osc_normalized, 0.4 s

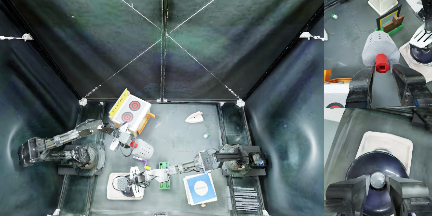R -155 182 101, -13 53 -84, 97 24 0, 25. L 41 161 249, -23 -64 -74, -90 43 -9, 26. Camera -219 12 1231, 44 -1 -90, 1 -100 1

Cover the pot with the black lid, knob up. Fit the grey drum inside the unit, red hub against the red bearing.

[0.001, 0.000, 0.000, 0.000, 0.000, 0.000, 1.00, 0.030, -0.318, 0.198, -0.385, 0.259, 0.331, 1.00]
